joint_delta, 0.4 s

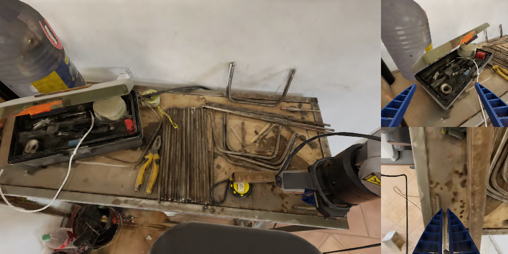R joints 35 -120 -58 -131 65 -81 52, 255 -276 70, 0 0 -100, 100 0 0, 7. L joints 44 57 76 -89 -39 -81 -25, 238 520 207, 86 -44 -26, -46 -89 -1, 102. Camera 124 11 622, 48 5 -87, 9 -100 0

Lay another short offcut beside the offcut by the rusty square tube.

R532490523482536547511493
